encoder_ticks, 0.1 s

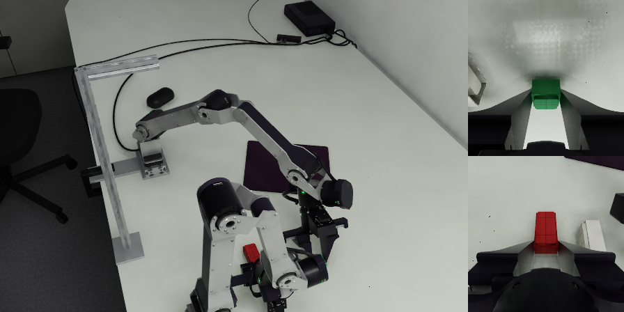R joints 1 94 17 -9 -47 96, 162 -156 22, 3 74 -68, 100 -4 -1, 31. L joints -52 145 114 -34 19 36, 305 -193 18, -2 -51 -86, 100 -4 0, 31. Camera -88 -726 955, 24 69 -68, 95 -32 0
2062,3120,2244,1950,1508,3145,31,1453,3699,3340,1660,2267,2462,31

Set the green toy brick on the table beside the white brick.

2060,3120,2241,1954,1504,3141,50,1453,3699,3340,1660,2267,2462,50
